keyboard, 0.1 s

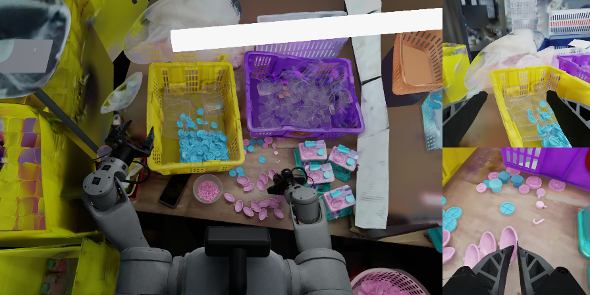R 224 1132 364, -21 74 63, 95 0 32, 10. L -269 864 451, 26 24 93, 96 2 -28, 82. Camera 1188, 0 92 40, 100 0 0

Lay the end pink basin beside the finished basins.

R> d1 x10
